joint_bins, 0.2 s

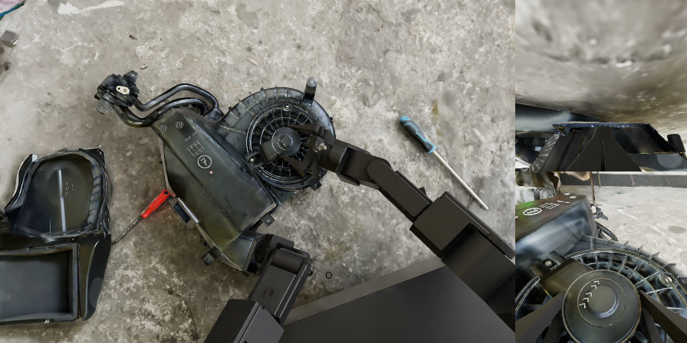R joints -32 -3 29 -33 -2 23 -10, 558 57 163, 65 69 -32, 73 -69 0, 67. L joints 28 -20 -73 67 -30 -59 -51, 346 204 41, 34 40 -85, -77 64 -1, 0. Camera 373 196 1465, 11 -4 -99, -34 -94 0

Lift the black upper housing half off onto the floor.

131 130 126 116 126 129 137 66 128 128 128 128 128 128 128 0
